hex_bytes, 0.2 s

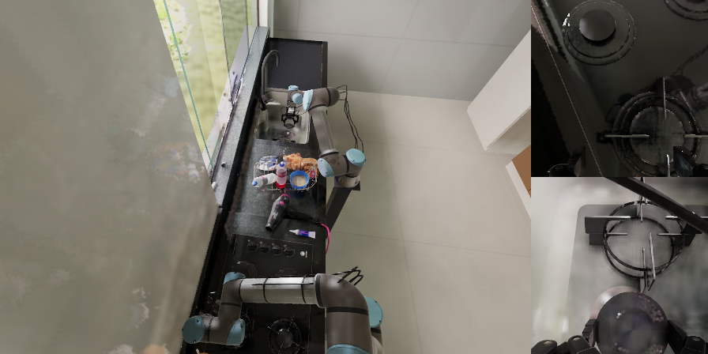R 198 1542 1595, -6 93 -36, -99 0 14, 75. L -193 1265 134, 13 97 19, 83 0 -56, 88. Camera 1640, 0 82 57, 100 0 0

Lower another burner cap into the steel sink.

7C97FC88580F816806000800800800800800800000
